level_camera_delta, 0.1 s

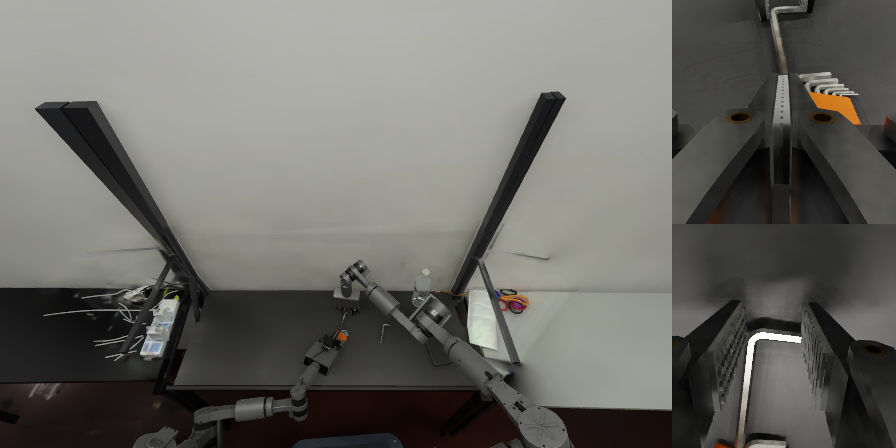R 12 1191 630, 3 99 15, 99 0 -17, 29. L -38 1186 524, 35 51 78, 90 5 -43, 0. Camera 1213, -2 72 70, 100 3 0

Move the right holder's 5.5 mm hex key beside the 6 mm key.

R512485500501499500492 L499505498497499502500
